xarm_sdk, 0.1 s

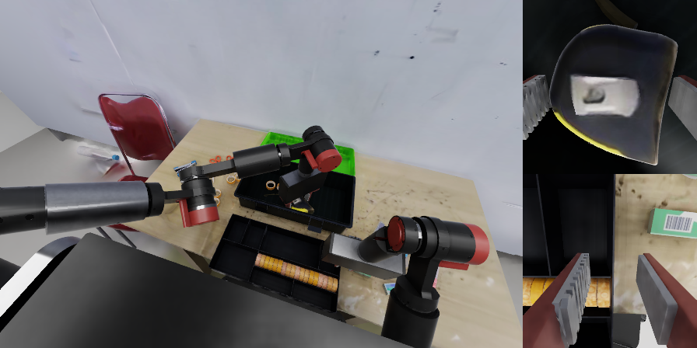R 318 -131 83, 14 0 -99, 0 -100 0, 29. L 497 22 37, 0 1 -100, 71 -70 -1, 70. Base. Head 18 52. Camera 106 18 660, 59 20 -78, 30 -95 -1
right.set_servo_cartesian([318.4, -131.0, 82.9, 179.8, -8.1, -0.2])
right.set_gripper_position(348)
left.set_servo_cartesian([496.9, 22.1, 37.0, -179.6, -0.2, 45.3])
left.set_gripper_position(850)
base.move(0.0, 0.0, 0.0)
head.move(18.0, 52.0)

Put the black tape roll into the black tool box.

right.set_servo_cartesian([318.5, -131.0, 82.9, 179.8, -8.2, -0.2])
right.set_gripper_position(345)
head.move(18.0, 51.9)
